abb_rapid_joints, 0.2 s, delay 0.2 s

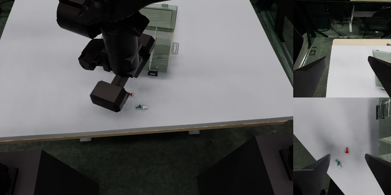R joints 61 122 95 -64 0 -2, 194 41 41, 0 -1 -100, 89 -45 0, 72. L joints 1 70 75 -43 0 1, 357 315 289, 78 1 -62, 1 -100 0, 86. Camera -67 17 454, 49 -3 -87, -7 -100 0
T_ROB_R: MoveAbsJ [61.1,121.6,95.4,-64.2,0.3,-2.1], vmax, fine, tool0;
T_ROB_R: g_MoveTo 72.0;
T_ROB_L: MoveAbsJ [1.0,70.1,74.8,-43.2,0.5,0.5], vmax, fine, tool0;
T_ROB_L: g_MoveTo 86.0;

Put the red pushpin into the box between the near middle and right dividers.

T_ROB_R: MoveAbsJ [61.1,121.9,93.6,-62.1,0.3,-2.4], vmax, fine, tool0;
T_ROB_R: g_MoveTo 19.9;
